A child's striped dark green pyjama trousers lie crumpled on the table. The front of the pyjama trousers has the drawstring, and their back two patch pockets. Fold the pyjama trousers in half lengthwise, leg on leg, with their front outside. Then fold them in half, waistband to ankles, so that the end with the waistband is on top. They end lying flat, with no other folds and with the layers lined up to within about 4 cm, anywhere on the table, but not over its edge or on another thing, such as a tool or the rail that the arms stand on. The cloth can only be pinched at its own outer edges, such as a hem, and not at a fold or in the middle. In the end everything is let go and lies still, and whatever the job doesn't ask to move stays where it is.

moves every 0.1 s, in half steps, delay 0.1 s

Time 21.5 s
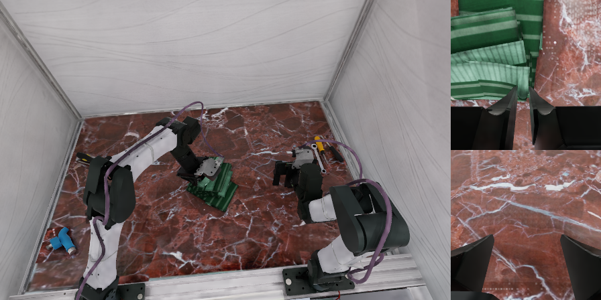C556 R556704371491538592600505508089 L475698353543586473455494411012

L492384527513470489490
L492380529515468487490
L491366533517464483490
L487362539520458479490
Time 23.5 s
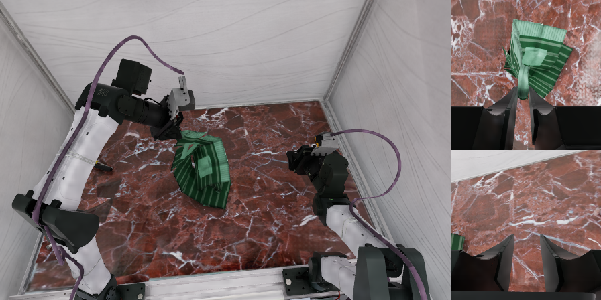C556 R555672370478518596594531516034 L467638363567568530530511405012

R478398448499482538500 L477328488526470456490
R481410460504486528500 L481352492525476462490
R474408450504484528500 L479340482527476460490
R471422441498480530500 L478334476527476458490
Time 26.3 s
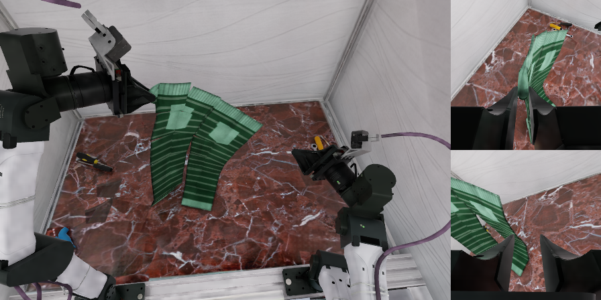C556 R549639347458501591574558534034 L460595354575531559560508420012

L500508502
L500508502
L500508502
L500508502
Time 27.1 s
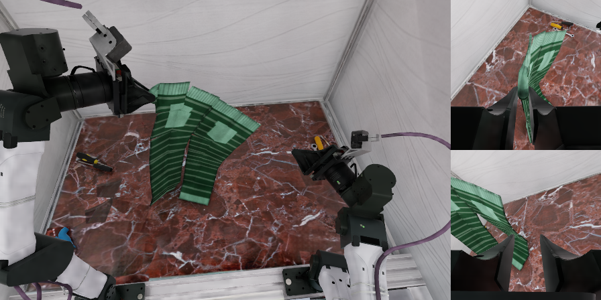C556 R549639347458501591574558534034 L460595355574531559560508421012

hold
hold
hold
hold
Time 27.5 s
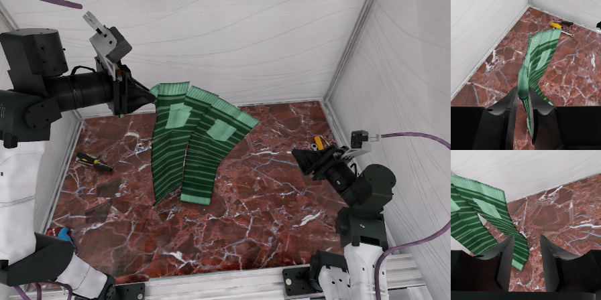C556 R549639347458501591574558534034 L460595355574531559560508421012

hold
hold
hold
hold
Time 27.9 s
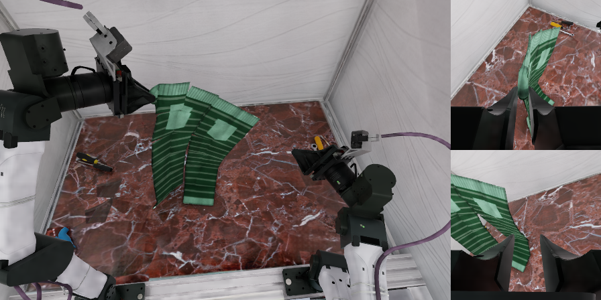C556 R549639347458501591574558534034 L460595355574532559560508421012

hold
hold
hold
hold
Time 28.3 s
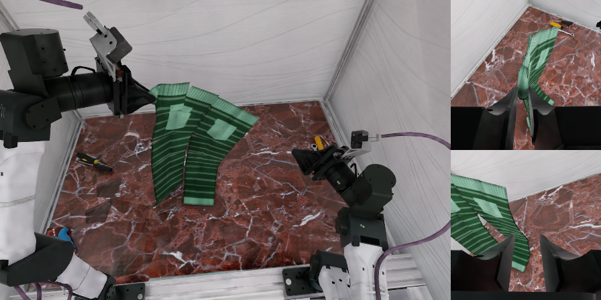C556 R549639347458501591574558534034 L460595355574532559560508421012

hold
hold
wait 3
R490500505498504498500
R479498510496510498500
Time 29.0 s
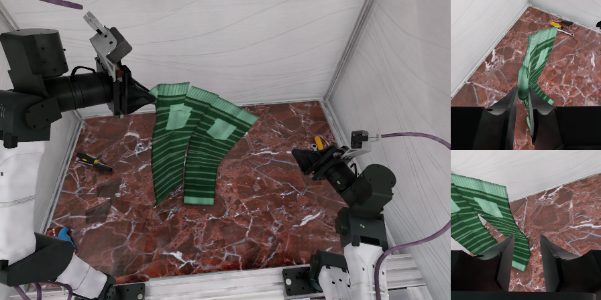C556 R549639347458501591574558534034 L460595355574532559560508421012

R456498525492522495500
R441500537487534491500
R440506551483550489500
R453510562479564484500
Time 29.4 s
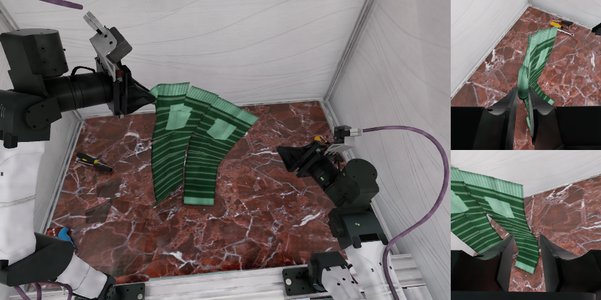C556 R533636349457504590574559533034 L460595355574532559560508421012

R473512568479574482500
R481508567481576482500
R500500552489568487500
R509500535493556491500
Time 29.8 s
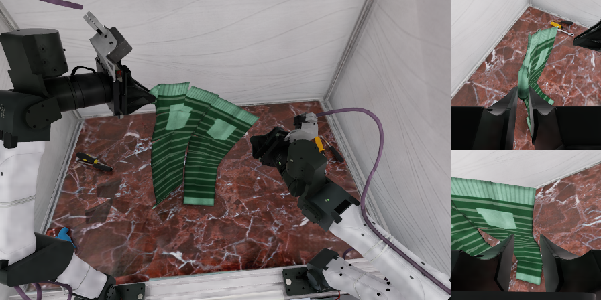C556 R520638359480518596585553508034 L460595355574532559560508421012

R529498516498540496500
R532496507500528498500
R526502500500518498500
R518504497498512498500
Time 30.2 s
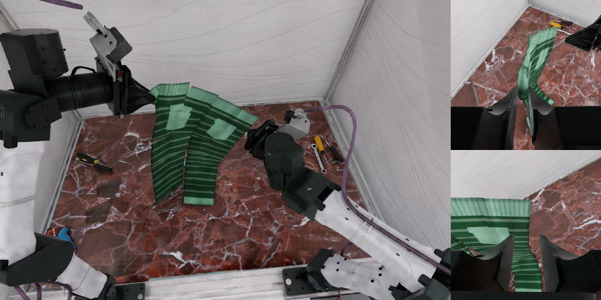C556 R522637361495518598585552495034 L460595355574532559560508421012

R512504495498508498500
R508506495498504496500
R506504494
R504502496
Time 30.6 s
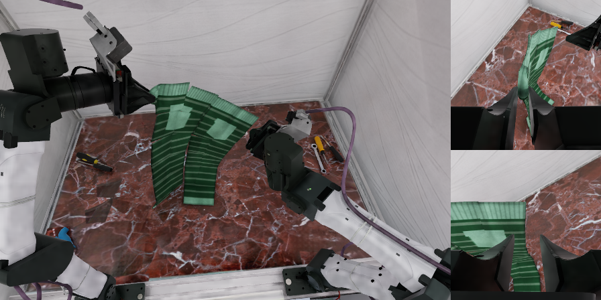C556 R523638361498518598585552493034 L460595355574532559560508421012

R502502496
hold
hold
hold
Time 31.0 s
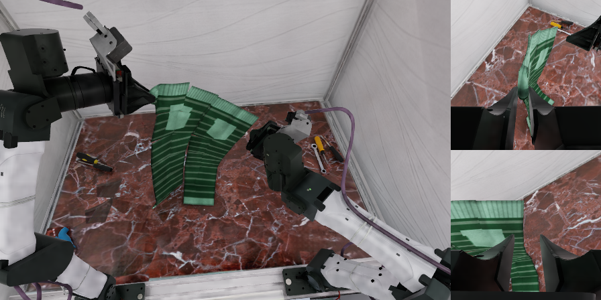C556 R523638361498519598586551492034 L460595355574532559560508421012

hold
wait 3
R495504514498498502500
R492506527498496504500
R487508539498494506495
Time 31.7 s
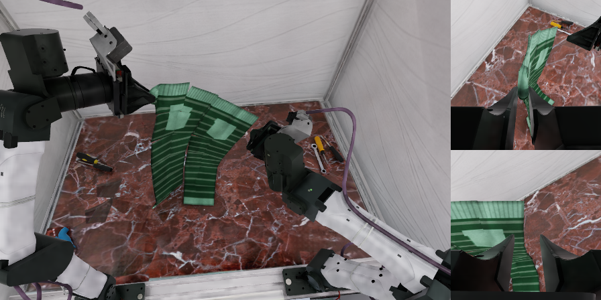C556 R523638361498519598585551492034 L460595355574532559560508421012

R482506545498492506495
R481498543499490510500
R477488536503490512500
R480482528505492512500
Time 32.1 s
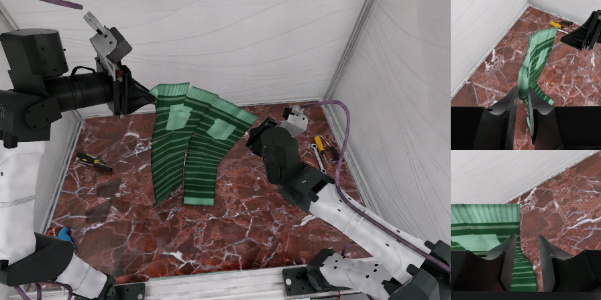C556 R523642366497523597586550491030 L460595355574532559560508421012

R482482527505492510500
R482484527505494510500
R486484529505494512500
R486486529503494510500
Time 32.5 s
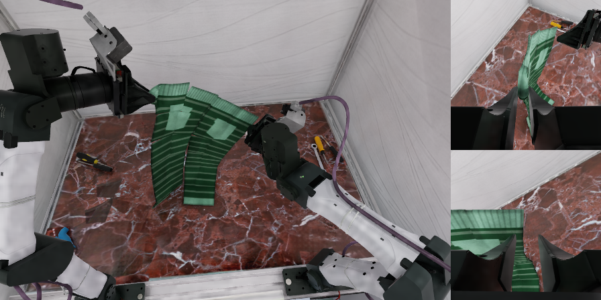C556 R521642369494523597585552493030 L460595355574532559560508421012

R486486527503494510500
R486482521505494510500
R487484515505496510500
R489484513505496510500
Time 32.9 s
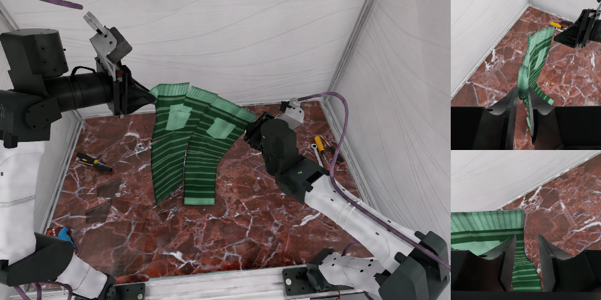C556 R521642370493524597585552494030 L460595355574532559560508421012

R491484511505498508500
R493486511505498508500
R493486511505498508500
R493488511503498508500
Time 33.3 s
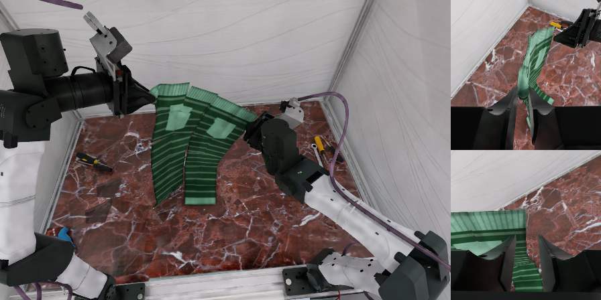C556 R520641371492522597584553495030 L460595355574532559560508421012

R495490508502498506500
R496492504
R498494500
hold
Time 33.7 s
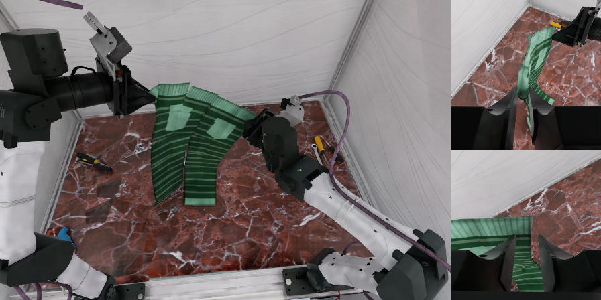C556 R519640372490521597583556496030 L460595355574532559560508421012

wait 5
R502502504
R501504510
R501504508500502498470
R499506508500500498470
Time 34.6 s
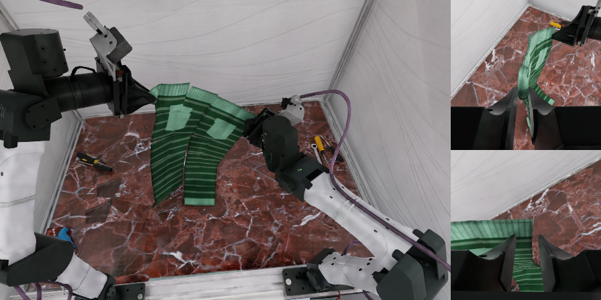C556 R519640373490521597583556496024 L460595355574532559560508421012

R498504504500500500482
R498502502500500500489
R498502502500500500489
R498502502500500500489
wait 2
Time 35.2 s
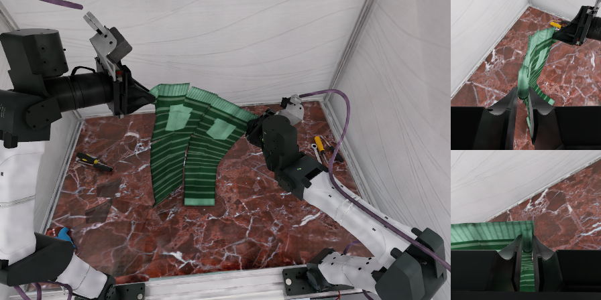C556 R519640373491521597583556496012 L460595355574532559560508421012

hold
hold
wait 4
R496488496503496492490 L496510504500500496490
R494476494505492486490 L492520505501500490490
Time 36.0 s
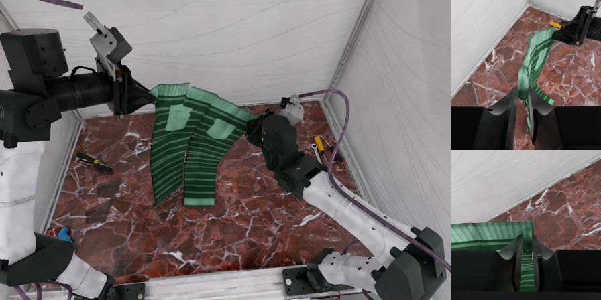C556 R519640373490521597583556496012 L460596355574532559560507421012

R487446483508480471490 L481538509506500480490
R482422474511470457490 L469530508514498469490
R475408464512462445490 L465518507527496462490
R473406456513458439490 L469502512534498457490
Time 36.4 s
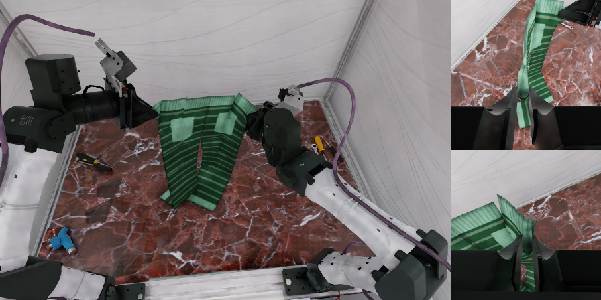C556 R517628373484516597588546507012 L455613357574532559563496423012

R474412452513456433490 L475502516536500455490
R476420450512456429490 L474508522534500455490
R474426452512456427490 L472514522532500456490
R471432456510456427490 L472516518532500456490
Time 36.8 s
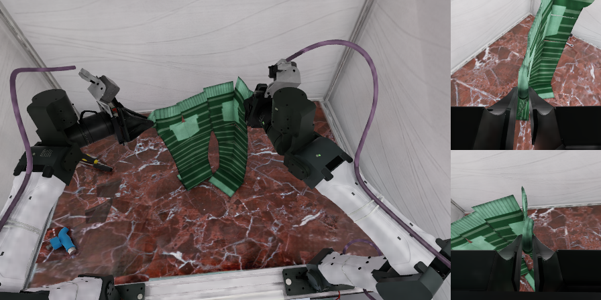C556 R513610367470513594594520528012 L450624360576511563564490424011

R473440458510458431490 L471512514529500460504
R477446460509460435490 L473506510529500464500
R483458463506466444490 L477494506526500470514
R487470467506470452490 L481496507522500474510
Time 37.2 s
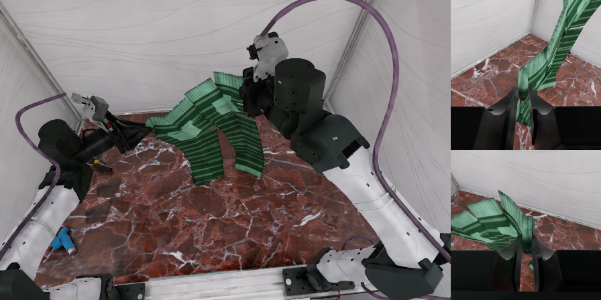C556 R509598364459516590590496542012 L446631362576495565564485424012

R492492473501478464490 L480496500516500481521
R494510477498484472490 L479492492513500487513
R495520484496488480490 L468488477507494491510
R495518486497490486490 L462494467501490490500
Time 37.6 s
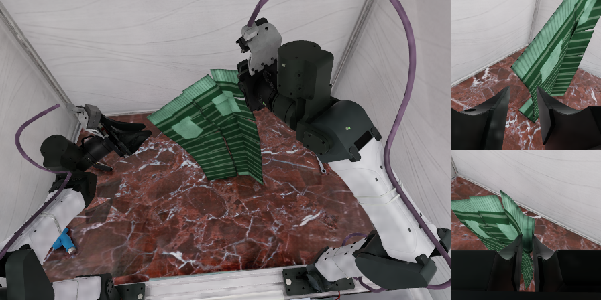C556 R508594361454520586585482550012 L443633362575483564562485423034

R495512488499492490490 L452506452489482487500
R495506490501494492490 L445502437485476485500
R497504490500496494490 L443506431477466480500
R497502492500496496490 L441516433468458473500
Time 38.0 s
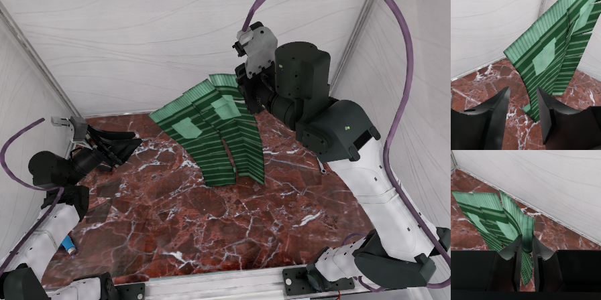C556 R508595360453522585583480551012 L437634355570482569567480428034

R498502494 L440530441456452468500
L436544449449446464500
L433554455445442462500
L433564455441442459500
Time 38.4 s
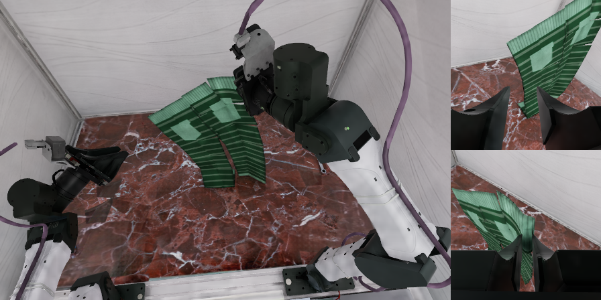C556 R508595360452523585582478553012 L430632341551484585577465447034

L440566467445450464500
L446566478450458470500
L460560493460470477500
L472542500473478484500
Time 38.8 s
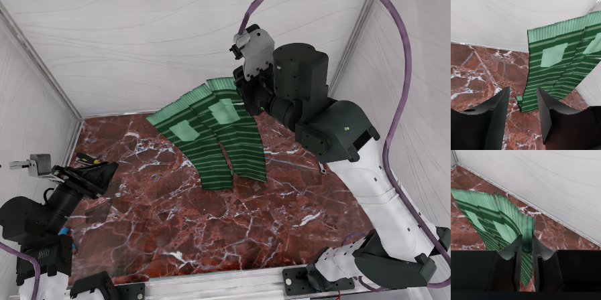C556 R507595360452523585582478553012 L424638335533495594579447470034

L482520501485486491500
L486508501492490493500
L490504501494492496500
L490500501496492496500
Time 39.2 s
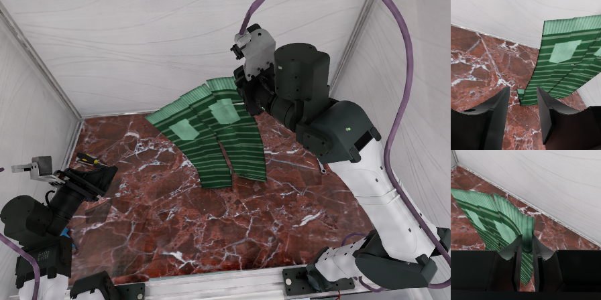C556 R508595359452523585582478553012 L423640335530500595579444475034

L490500499498494498500
R498504502 L494496500
R500504502 L496494498
R500502502 L498494500
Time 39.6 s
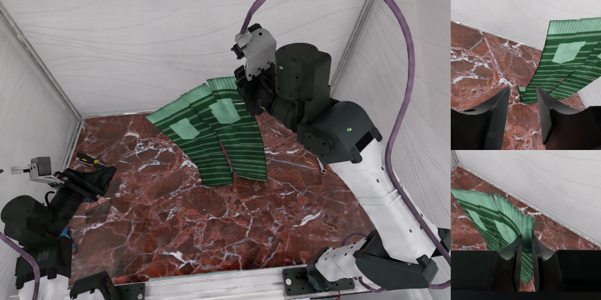C556 R508595359452523585582478553012 L421641335527501596579442479034

L500494500
L500494500
L500494500
L502494500
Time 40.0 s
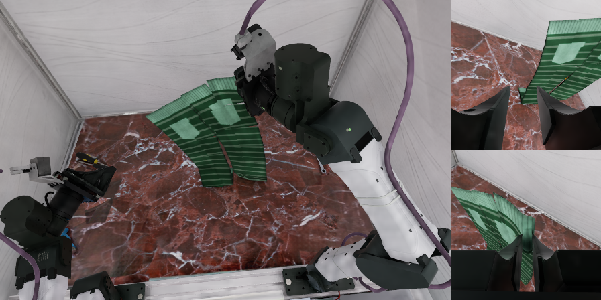C556 R508595359452523585582478553012 L421641335527501596579442479034

L502494500
L502494500
L502494500
L502494500
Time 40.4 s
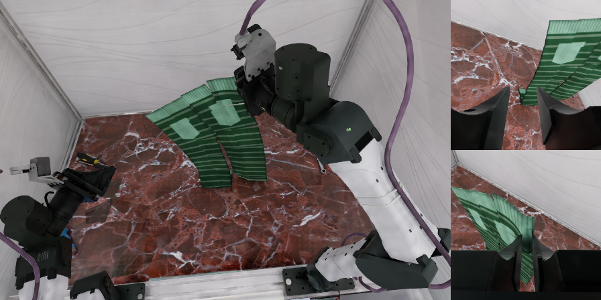C556 R508595359452523585582478553012 L421641335527501596579442479034

L502494500
L502496500
hold
hold
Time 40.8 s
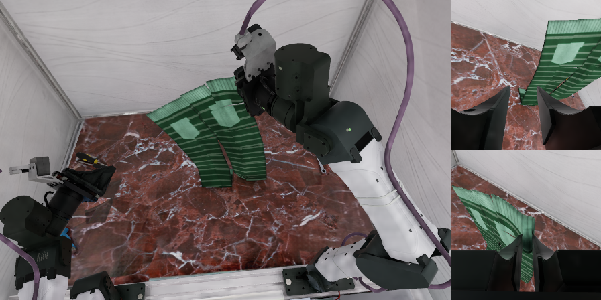C556 R508595359452523585582478553012 L421641335526501596579442479034

hold
hold
hold
hold
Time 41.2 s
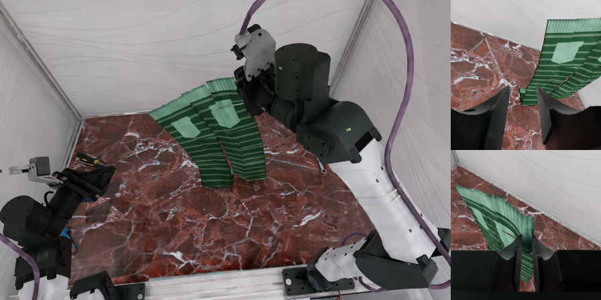C556 R508595359452523585582478553012 L421641335526501596579442479034

hold
hold
hold
hold
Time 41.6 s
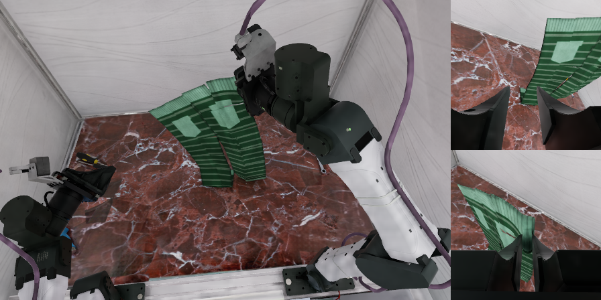C556 R508595359452523585582478553012 L421641335526501596579442479034

hold
hold
hold
hold
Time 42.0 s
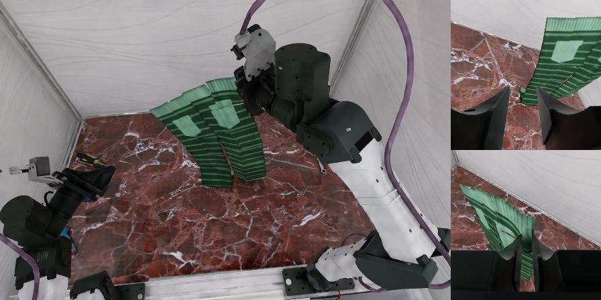C556 R508595359452523585582478553012 L421641335526501596579442479034

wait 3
L509498513500498500500
L520496524500496502500
L542492553502492504500
L556488577504486506500
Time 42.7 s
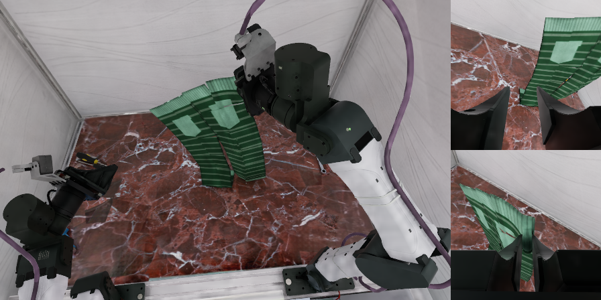C556 R508595359452523585582478553012 L425640338528501596578442478034

L559484595505478508500
L550478604509470511500
L540468605513464511500
L538458603517464509500
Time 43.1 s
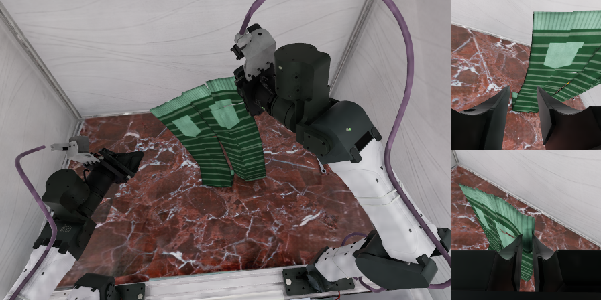C556 R508595359452523585582478553012 L438642350527505596581444480034

L528458582517470507500
L515456559518474505500
L497460532516480503500
L493468513512488503500
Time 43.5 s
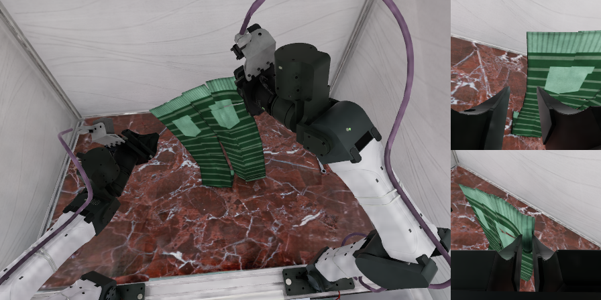C556 R508595359452523585582478553012 L445640364515502599585448488034

L494480504508492503500
L498488502504496504500
L500490500
L502492500
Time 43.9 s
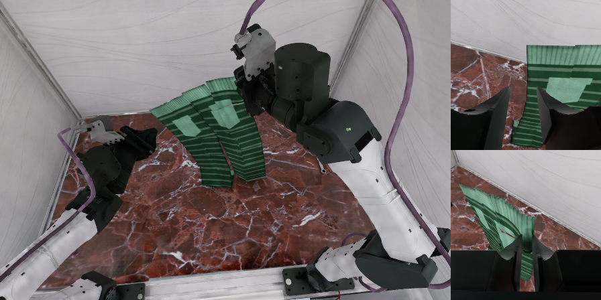C556 R508595359452523585582478553012 L444638364511499599585448490034

L502496498
hold
hold
hold
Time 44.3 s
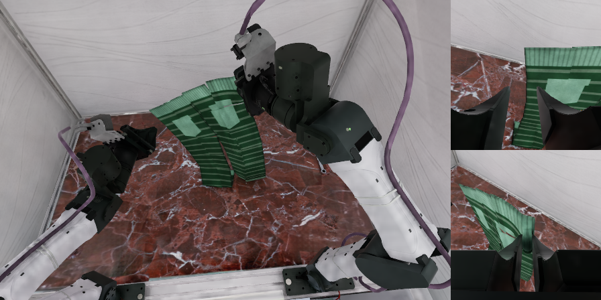C556 R508595359452523585582478553012 L444637364511499599586450490034

hold
hold
L505500512
L508498525498502502500
L511496537496502502496
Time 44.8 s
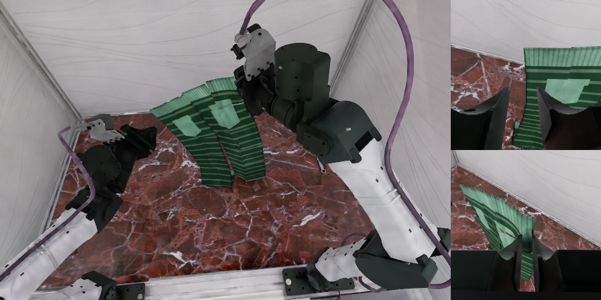C556 R508595359452523585582478553012 L445636365511498599586450489034

L511500539494502504500
L507504535494502504500
L504510526492502503500
L503516518492502503500
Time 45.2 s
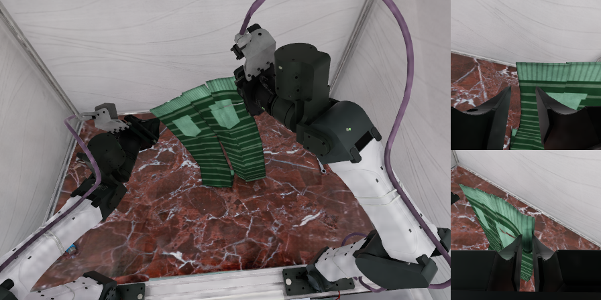C556 R508595359452523585582478553012 L446634370511498599586450489031

L503518516492504503500
L503516516492504503500
L505516518492504505500
L502514520492502505500
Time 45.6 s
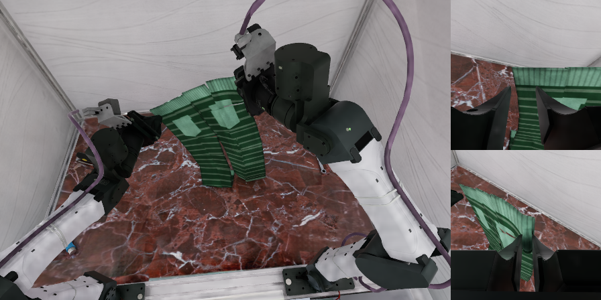C556 R508595359452523585582478553012 L448633373513500599586451489031

L499516518492502503500
L497518512492502503500
L496520506492502503500
L494520504494500502500
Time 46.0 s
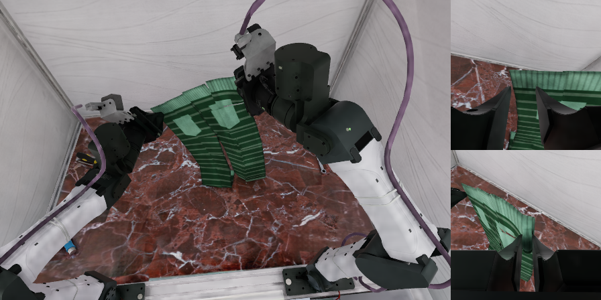C556 R508595359452523585582478553012 L449633375513501599587451489031

L492518503494500502500
L492518503
L494518504
L496516504
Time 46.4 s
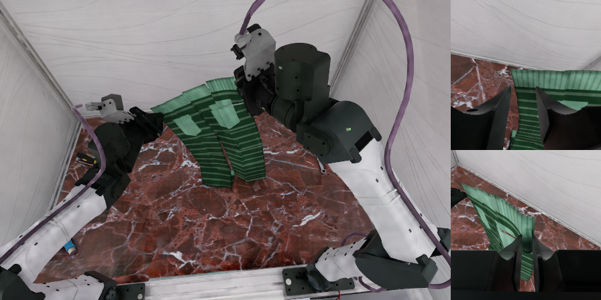C556 R508595359452523585582478553012 L448634375513502599587452490031

L500512502
L500506500
hold
hold
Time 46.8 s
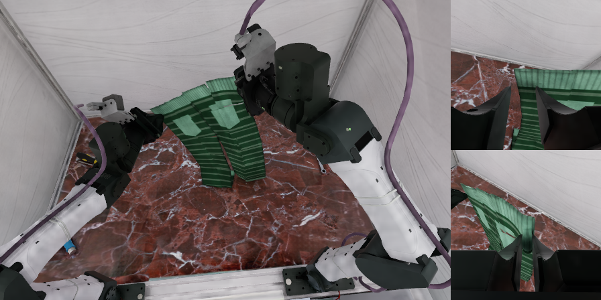C556 R508595359452523585582478553012 L448635375513504599587452490031

hold
hold
hold
hold
